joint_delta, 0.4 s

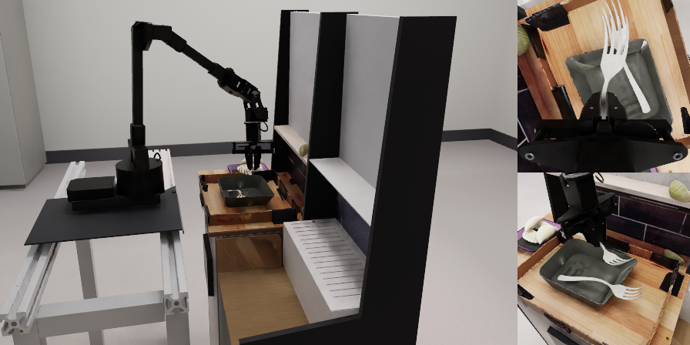R joints 10 4 32 -13 58 -51, 263 14 87, -2 -21 -98, -93 36 -6, 7. Camera 45 -1062 451, 20 92 -33, 98 -21 0

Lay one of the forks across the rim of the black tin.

R520500504536505671493
